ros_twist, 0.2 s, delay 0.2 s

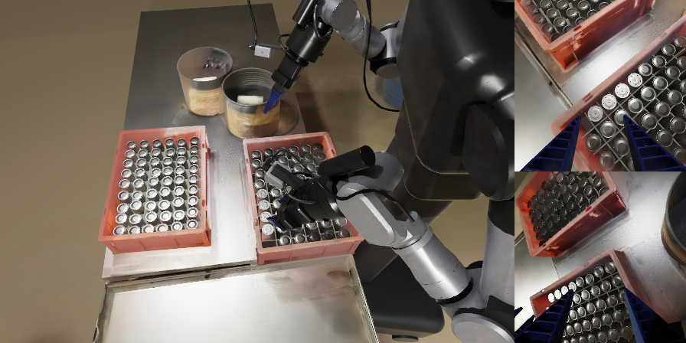R 330 -171 247, 50 32 -80, -20 -86 -47, 64. L 289 111 189, 56 -25 -79, -43 -90 -2, 55. Camera 296 468 860, 6 -57 -82, -99 -10 0

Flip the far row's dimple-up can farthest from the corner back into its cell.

right_twist: {linear: {x: -0.017, y: 0.013, z: 0.025}, angular: {x: 0.30, y: 0.26, z: -0.11}}
right_gripper: {position: 0.055}
left_twist: {linear: {x: 0.027, y: -0.120, z: -0.036}, angular: {x: 0.06, y: 0.15, z: -0.11}}
left_gripper: {position: 0.053}
